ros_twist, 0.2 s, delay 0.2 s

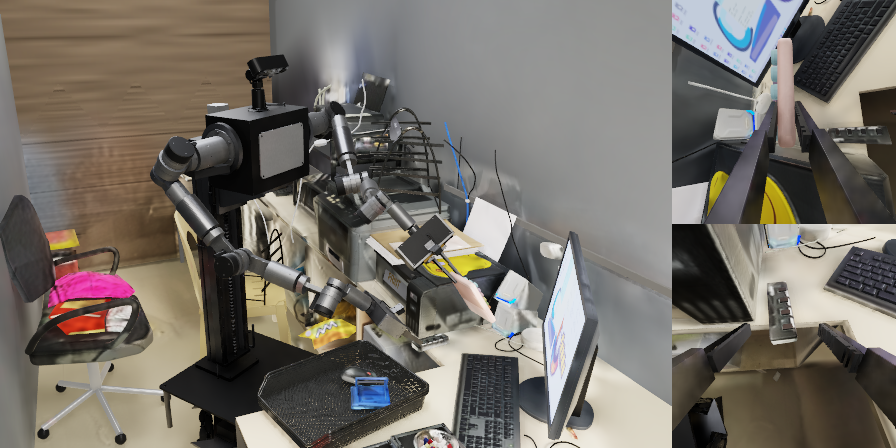R 595 -56 49, 46 61 -65, 80 -60 0, 70. L 676 43 216, 75 6 -65, -41 -74 -54, 15. Camera 1286 -1482 964, -52 78 -34, 83 56 0

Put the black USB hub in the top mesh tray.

right_twist: {linear: {x: 0.008, y: 0.026, z: -0.021}, angular: {x: -0.06, y: 0.04, z: 0.00}}
right_gripper: {position: 0.054}
left_twist: {linear: {x: 0.000, y: 0.000, z: 0.000}, angular: {x: 0.00, y: 0.00, z: 0.00}}
left_gripper: {position: 0.000}
